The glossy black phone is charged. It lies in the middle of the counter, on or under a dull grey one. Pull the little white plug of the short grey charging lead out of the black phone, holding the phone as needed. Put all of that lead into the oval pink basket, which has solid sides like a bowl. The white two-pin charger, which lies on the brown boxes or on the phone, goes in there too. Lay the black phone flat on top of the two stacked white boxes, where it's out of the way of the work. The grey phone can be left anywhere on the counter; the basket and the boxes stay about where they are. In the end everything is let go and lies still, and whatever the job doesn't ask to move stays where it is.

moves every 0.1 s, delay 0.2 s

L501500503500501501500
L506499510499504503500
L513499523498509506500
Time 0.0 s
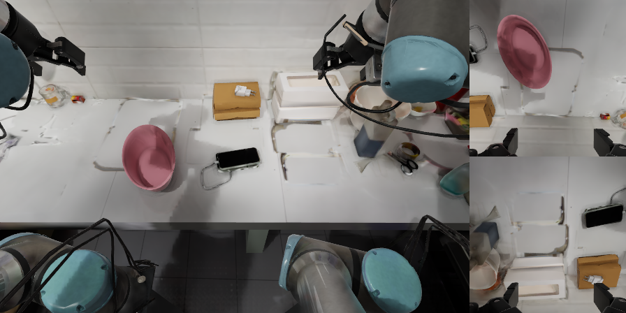C552 R561587373501588548400499503088 L408584372498587550400500497087

L522498539496515509500
L533500555495522513500
L544503570493529517500
L557509584492535520500
L569517596491540522500
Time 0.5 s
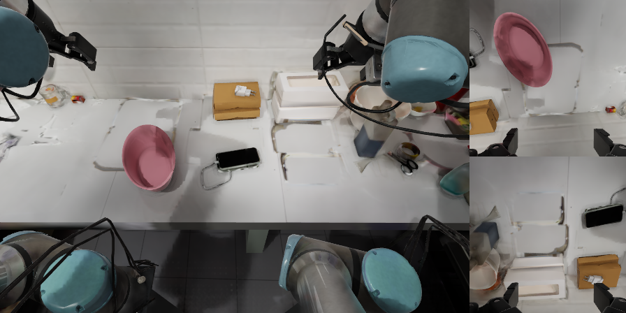C552 R561587373501588548400499503088 L413584380498588547401493508087

L582528605490544524500
L567525583492535519500
L576535585492538520500
L585546587491541521500
L569539569493533517500
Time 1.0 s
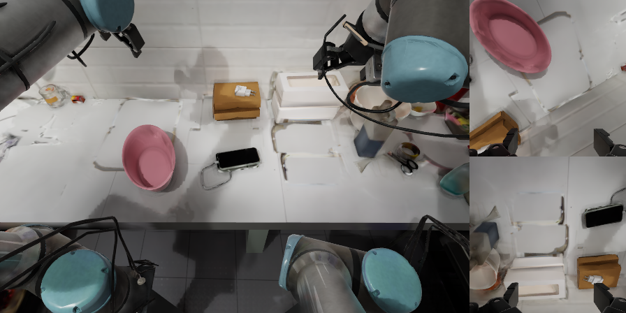C552 R561587373501588548400499503088 L434590410495592540417474550087

L582552574492537519500
L592565576491541520500
L575554560493533516500
L586568562491537518500
L592579560491539519500
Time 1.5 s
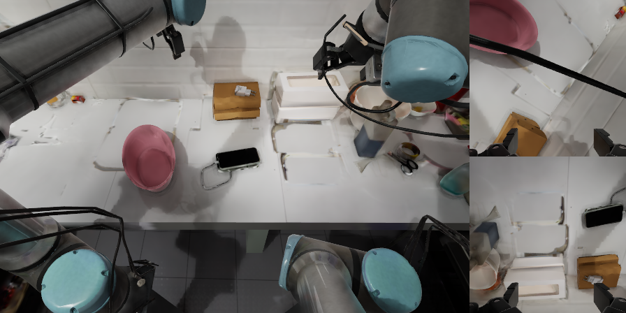C552 R561587373501588548400499503088 L459605433491594534449466579087

L574565546492531515500
L581576545492534516500
L583584541491535516500
L586592538491537517500
L567574528493529513500
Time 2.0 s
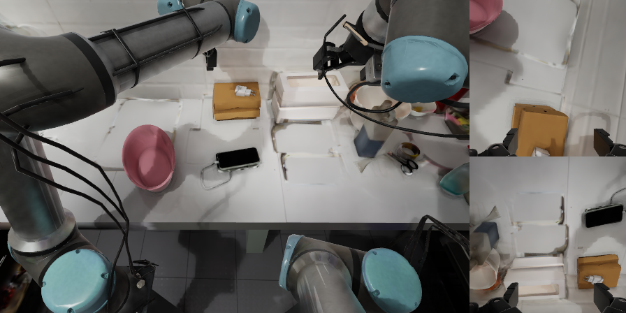C552 R561587373501588548400499503088 L482626448486595530486468594087

L563573523493527512500
L556567518494524511500
L549561514494522510500
L539549511496517508500
L526534507497512505500
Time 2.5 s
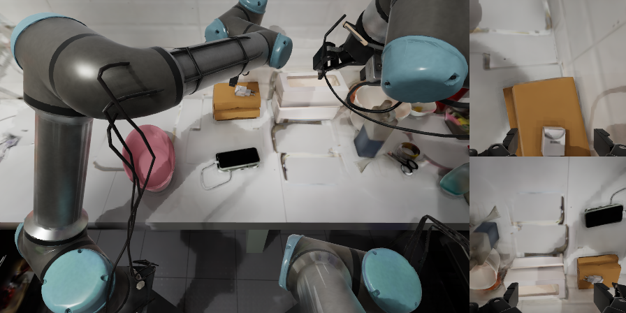C552 R561587373501588548400499503088 L501647455482595527517476596087

L515520504498507503500
L508510502499504501500
L504505501
L502502501
L502501501
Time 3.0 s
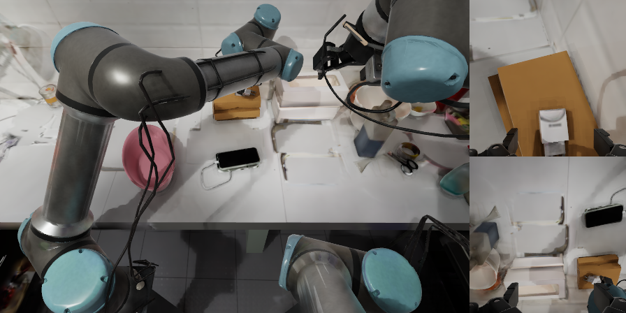C552 R561587373501588548400499503088 L509657457481595526530480593087

hold
hold
hold
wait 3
L498503500499499501472
L497505501498498501472
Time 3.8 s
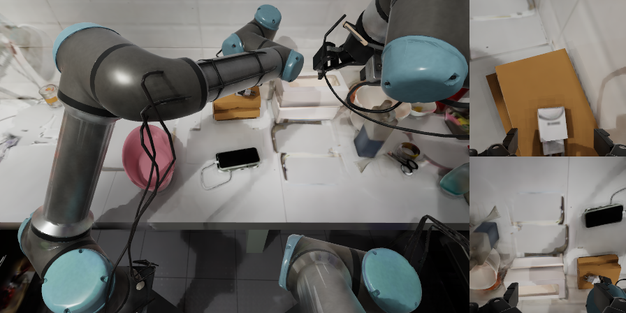C552 R561587373501588548400499503088 L509657458481595526530480593087

L496508501497497501472
L496509501497497501490
L495509502497497501479
L496508502497497501493
L496508502497497501500
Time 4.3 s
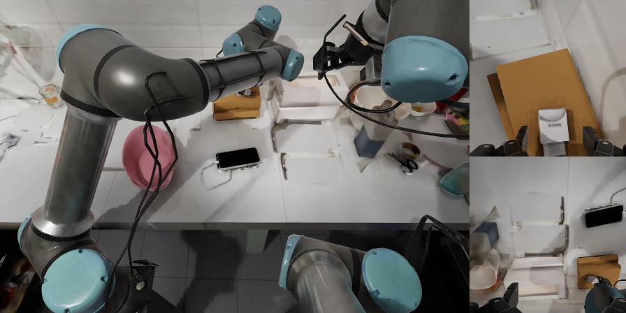C552 R561587373501588548400499503088 L509659458480595524528482594059

L496507501497498501500
L496506501497498501500
L497506501497498501500
L497505501
L497505501
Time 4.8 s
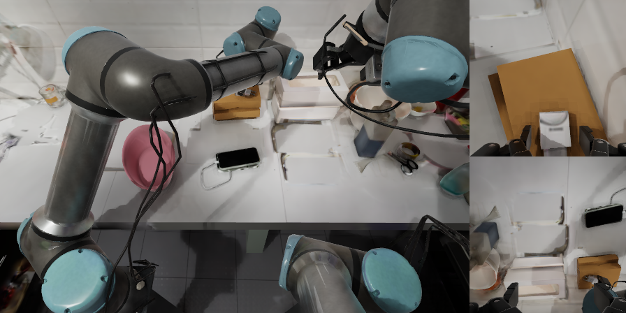C552 R561587373501588548400499503088 L508661458478595521526485595059

L497505501498499500500
L497504501
L497504501498498500500
L497504501
L497504501
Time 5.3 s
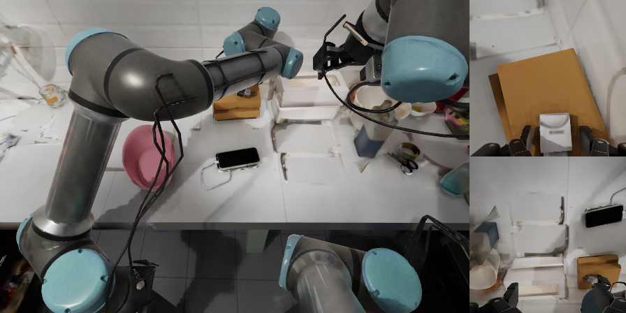C552 R561587373501588548400499503088 L507662459478596519526487596059

L498504501498498501500
L498504501
L498504501
L498504501
L498503500
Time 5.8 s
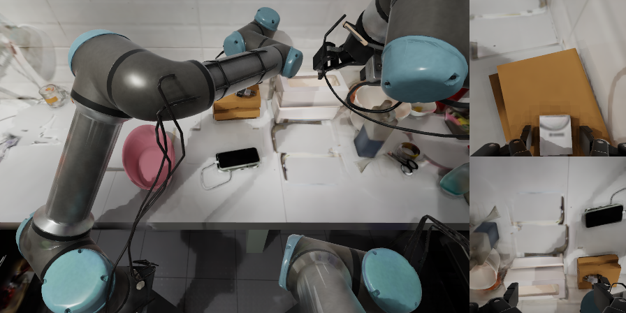C552 R561587373501588548400499503088 L507664459477596517524489596059

L498502500
L498502500
L498501500
L498501500
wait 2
L499501500499500500460
L500500500499500500460
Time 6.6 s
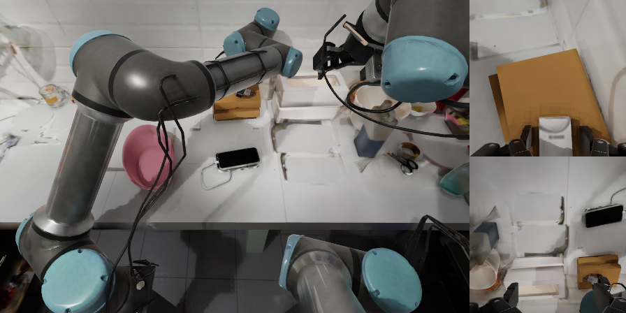C552 R561587373501588548400499503088 L506664459477596516524489597059

L500499500499500500460
L501497500
L501496500500500500460
L501497500500500500461
L501491500500500500463
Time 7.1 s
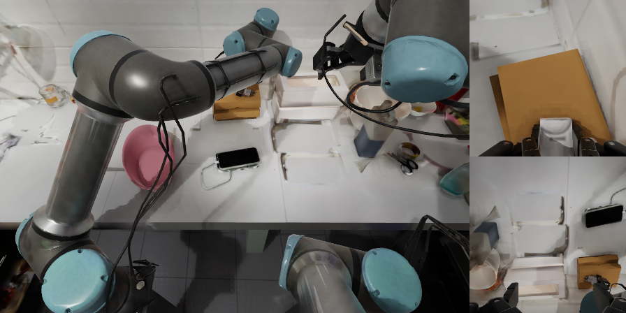C552 R561587373501588548400499503088 L506664459477596515523491597037

L501486500501500500463
L501480500501500500463
L501476500
L501472501
L501472501
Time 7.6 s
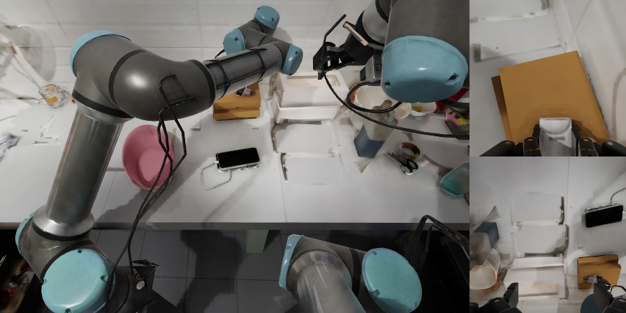C552 R561587373501588548400499503088 L506663459476596515523491597036

L501477501
L501482500
L501488500
L501492500
L501494500
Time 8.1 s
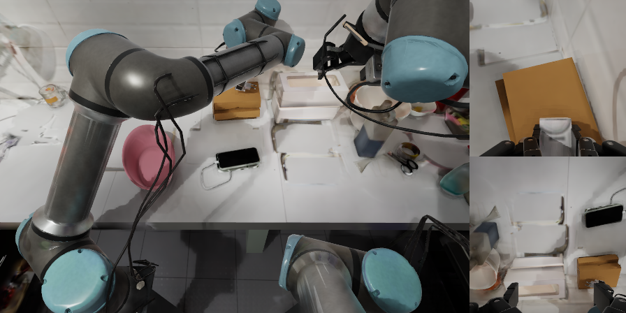C552 R561587373501588548400499503088 L506656459476596515523491597036

L501495500
L501496500
L501497500
hold
hold
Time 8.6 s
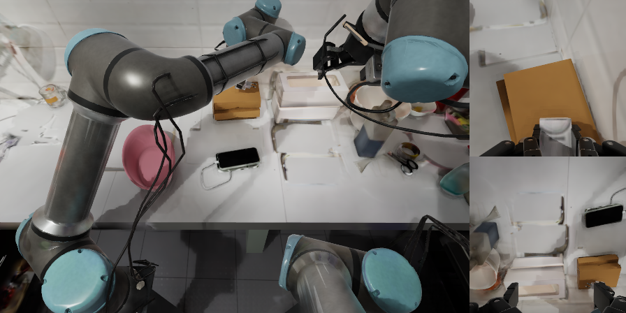C552 R561587373501588548400499503088 L506655459477596516523490597036

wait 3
L495500499499499500490
L483498494499497499490
L464495487498494498490
L441493476498490498490
L419491463497486497490
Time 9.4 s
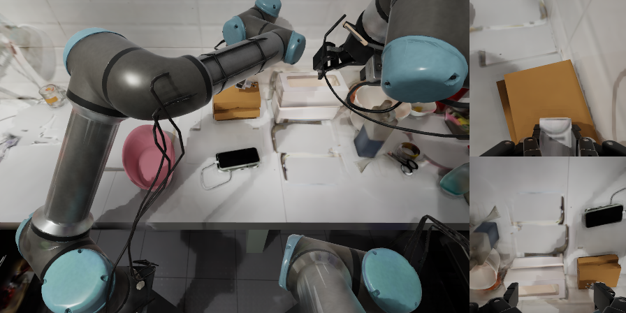C552 R561587373501588548400499503088 L504654458477596515522490597036

L399491449497482497490
L384493434496479496490
L407496444497483497490
L401499432497481496490
L397504420496480496490
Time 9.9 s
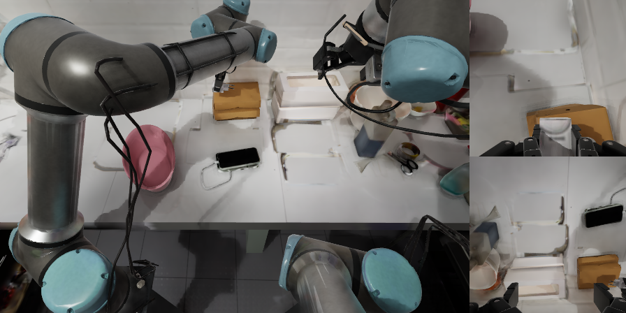C552 R561587373501588548400499503088 L478651445478597509505492600036

L418505434497484497490
L411509421497482497490
L410514412497481496490
L429512428497485497490
L427516419497484497490
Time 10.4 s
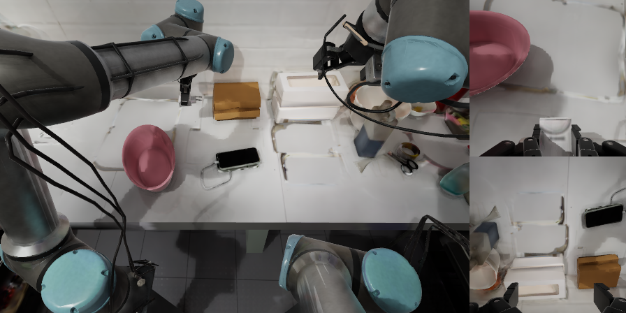C552 R561587373501588548400499503088 L451652424480598502487495599036

L431519416497484497490
L434522414497484497490
L442522420498485497490
L456518437498488498490
L472513457499492499490
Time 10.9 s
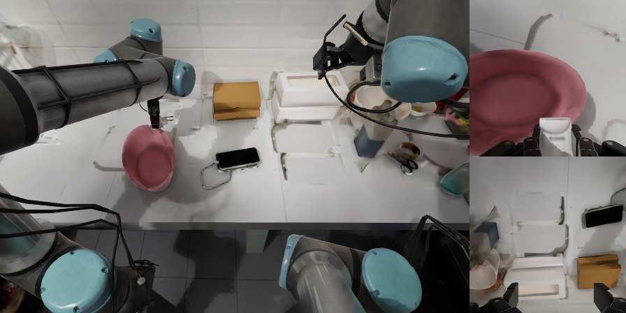C552 R561587373501588548400499503088 L429656399484599497470499596036

L484508474499496499490
L492505486
L496503493
L498502496
L499502498
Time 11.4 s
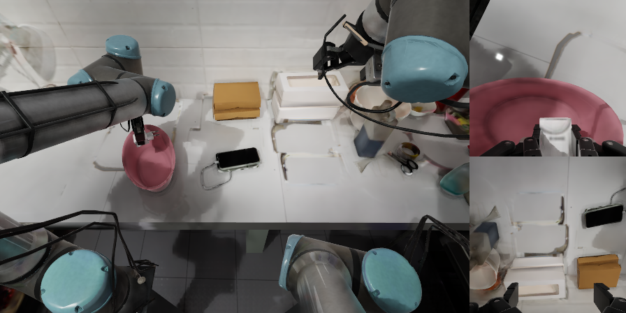C552 R561587373501588548400499503088 L423659389485599495464500593036

L499501498
hold
hold
hold
hold
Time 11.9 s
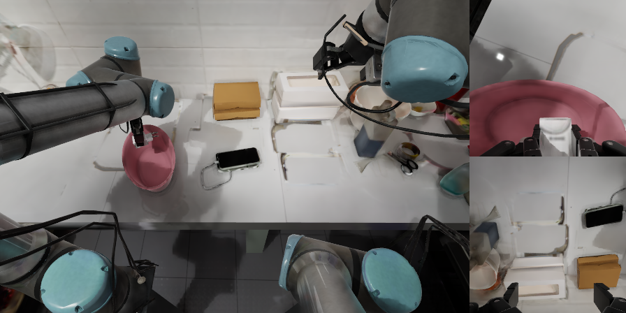C552 R560587373501588548400499503088 L422660389486599494464500593036

R499502502500498499500
R496508508498494498500
R492518517496487496500
R486531527494479493500
R478545537491471490500
R469560544489462488500
R459575548488455486500
R449589549486448484500
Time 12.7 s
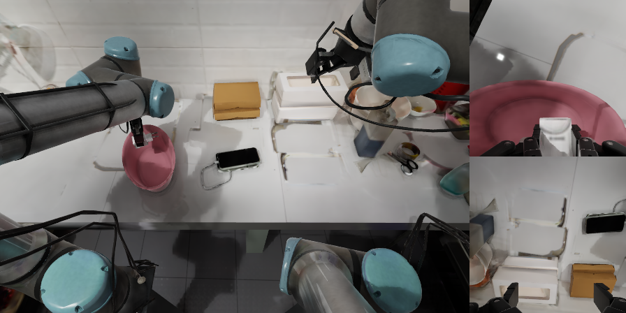C552 R557593379498590544401504487088 L422660388486599494464500593036

R440602546486443484500
R451582533489455487500
R445590527489452487500
R440598520488449488500
R432611513487444487500
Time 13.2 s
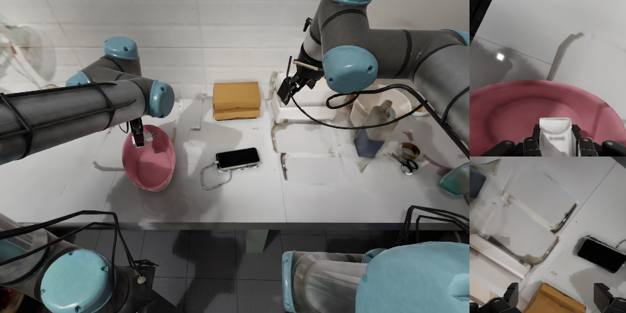C552 R542621394494596528425514436088 L422660389486599494464500593036

R445590507490455490500
R442595500490454490500
R442597492490453491500
R440602486489451491500
R442602480489452491500
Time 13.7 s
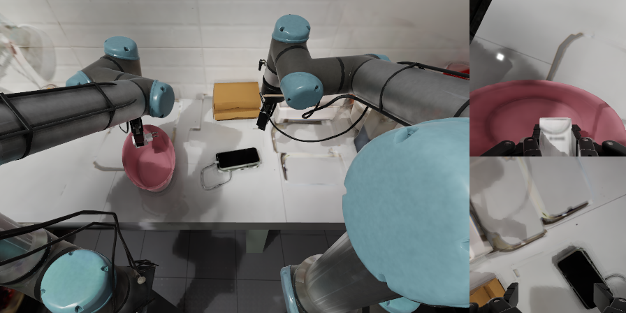C552 R524649397494599514467511406088 L422660389486599494464500593036

R449594476490456493500
R458579476492463494500
R470559480494473496500
R481538486496482497500
R490522492498490498500
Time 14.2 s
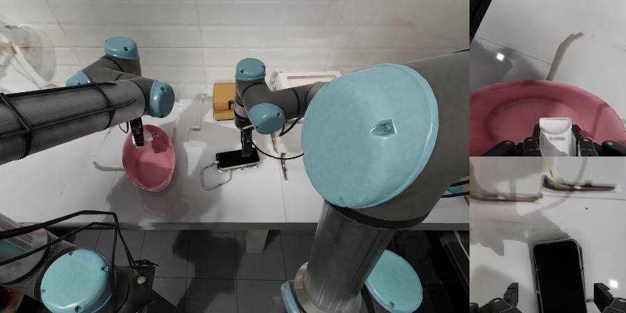C552 R509675392498600503509503400088 L422660389486599494464500593036

R495512495499495499500
R498506498
R499503499
R500502499
hold
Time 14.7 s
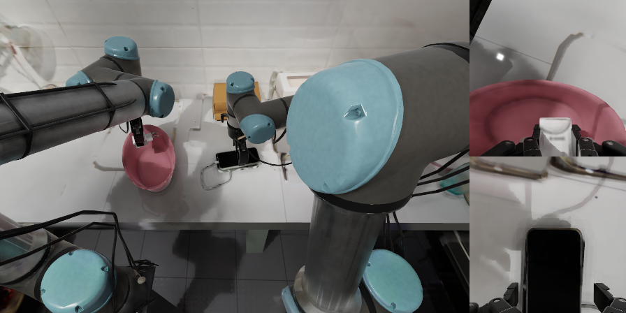C552 R506682389500600500521500402088 L422660389486599494464500593036

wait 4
L500513501
L501541502
L500567501
L500573499
L499559498
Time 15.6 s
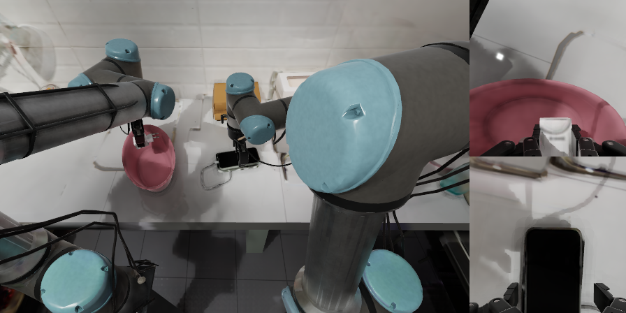C552 R506682389500600500521500402088 L423665389486599495464500593036

L499539497
L499522498
L499511499
L500505499
L500503499
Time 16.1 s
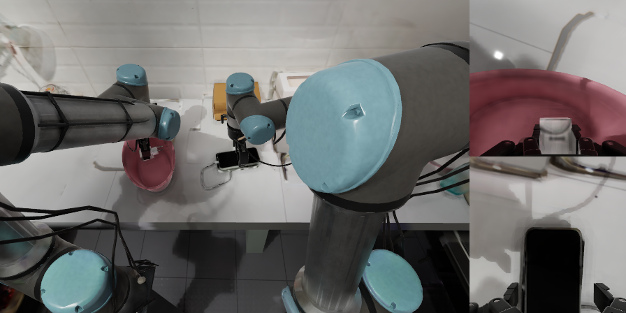C552 R506682389500600500521500402088 L423679389486599495464500593037

hold
hold
hold
hold
hold
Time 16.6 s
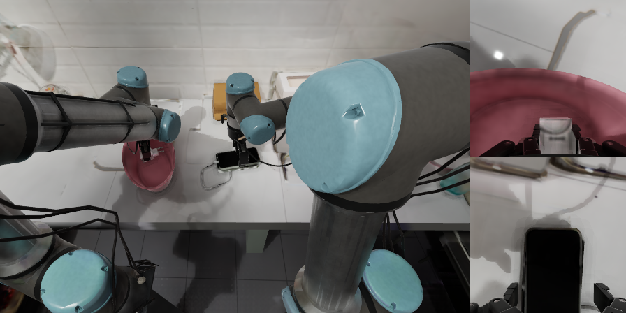C552 R506682389500600500521500402088 L422680389486599494464500593037

R500502501 L500500500
R500503501 L500502500
R500505501 L500503500
R500506501 L500504500
R500507500 L500505500
R501507500 L500505500
R501507500 L500504500
R501506500 L500504501
R501506500 L500504501
R501506499 L500504501
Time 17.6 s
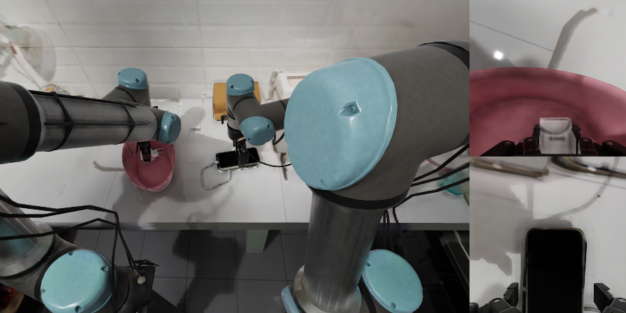C552 R506684390500600501521501402088 L422681389486599494464500593037

R501506499 L500504500
R501507499 L500504500
R501507500 L500504500
R501507500 L500504500
R500506500 L500504500
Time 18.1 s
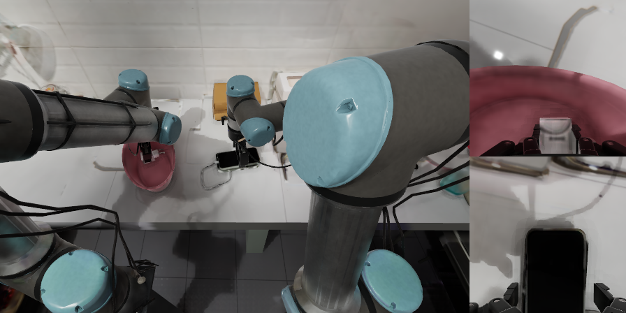C552 R506685390500600501521501402088 L422682389486599494464500593037

R500506499 L500503500
R500505499 L500502500
R500504499
R500503499
R500502499
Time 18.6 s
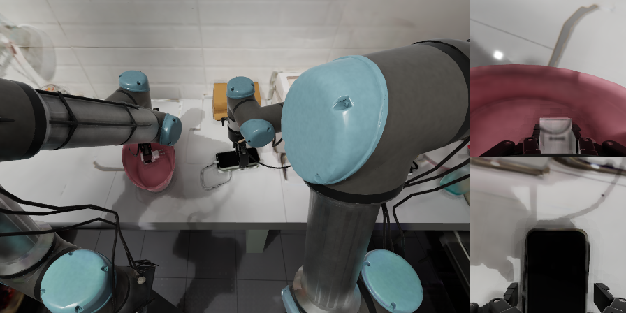C552 R506686390500600501521501402088 L422683389486599494464500593037

R500502499
hold
R500500499499500500460 L500500500500499500533
R500499500500500500460 L500499500500499500533
R500498500500500500460 L500499500500500500533
R500498500 L500498500500500500533
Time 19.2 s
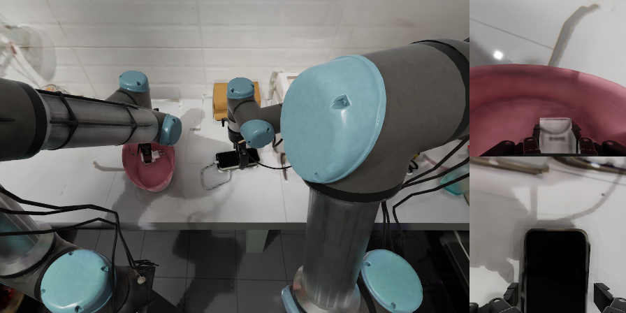C552 R506687390500600500521500402088 L422683389486599494464500593037

R500497501500500500460 L500492500500500500533
R500497501500500500460 L500486500500500500520
R500497501500500500460 L500480501500500500506
R500497501500500500460 L500477501
R500497501 L500475501
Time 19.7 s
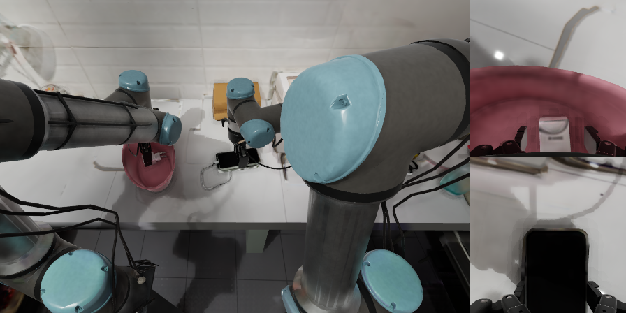C552 R506687389500600499521499402071 L422681388485599494464500593069

R500498501 L500474501
L500474501
L500474501
L500478501
R500497500 L500478501
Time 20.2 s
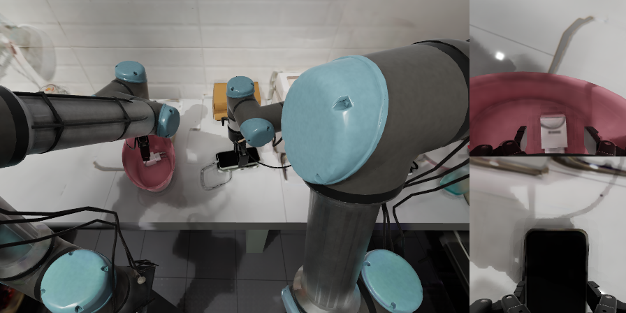C552 R506686390500600500521500402071 L422674388485599494464501593069

R500494500 L500477501
R500491500 L500476501
R500489500 L500475501
R500488500 L500474501
R500487500 L500474501
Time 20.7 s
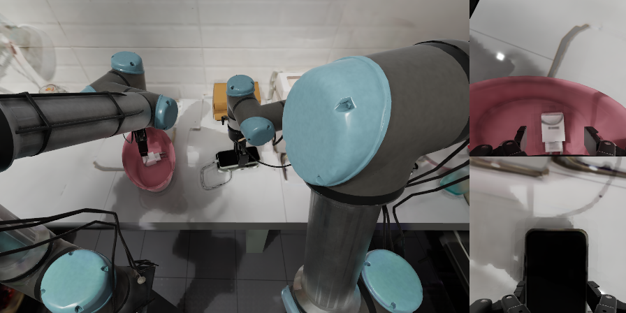C552 R506684390500600500521500402071 L422668388485599494464501593069

R500487500 L500473501
R500487500 L500473501
R500489499 L500477501
R500492499 L500484501
R500495499 L500489501
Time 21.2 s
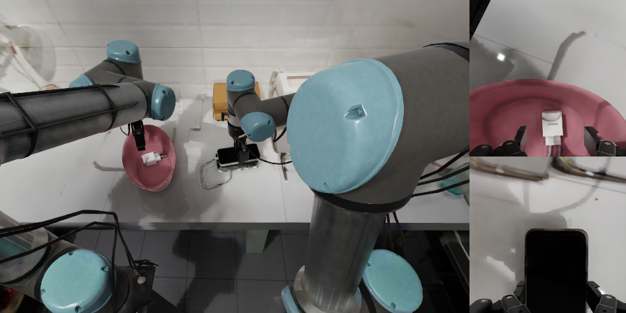C552 R506680390500600500521500402071 L422661388485599494464501593069

R500498500 L500494501
L500496501
L500497501
L500498501
hold
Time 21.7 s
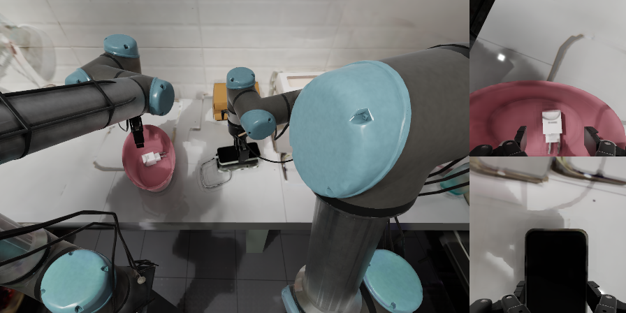C552 R506679390500600500521500402071 L422658388485599494464501593069

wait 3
R500493501500501500490
R501472504500505500490
R503443506500509500490
R506413506500514500490
R510393502500516500490
